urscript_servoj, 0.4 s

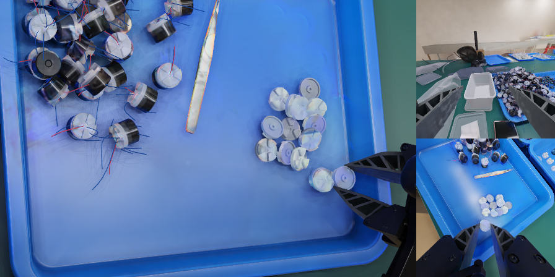R joints 27 -46 -109 -132 65 -14 -29, 183 -246 50, 28 27 -92, 85 -51 11, 19. L joints 137 -66 -92 -135 -19 11 9, 360 208 197, 96 -10 -26, -11 -99 -2, 83. Camera 157 207 726, 8 -43 -90, -3 -90 43
servoj([0.4682, -0.8114, -1.9051, -2.3098, 1.1343, -0.2360, -0.5053]) # right
rq_move(198) # right
servoj([2.3886, -1.1436, -1.6040, -2.3508, -0.3329, 0.1918, 0.1624]) # left
rq_move(0) # left

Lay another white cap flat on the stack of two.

servoj([0.3568, -0.7748, -1.8260, -2.2487, 1.1254, -0.2231, -0.5349]) # right
rq_move(235) # right
